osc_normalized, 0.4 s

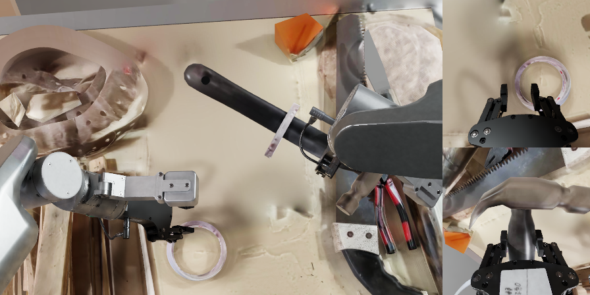R 383 -161 147, 22 -6 -97, -73 66 -20, 37. L 348 71 66, -12 -63 -76, -98 19 0, 32. Camera 122 57 983, 33 -7 -94, -20 -98 0

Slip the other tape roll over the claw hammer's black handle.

[0.000, 0.000, 0.000, 0.000, 0.000, 0.000, 1.00, 0.002, -0.028, -0.077, 0.000, 0.000, 0.000, 0.07]
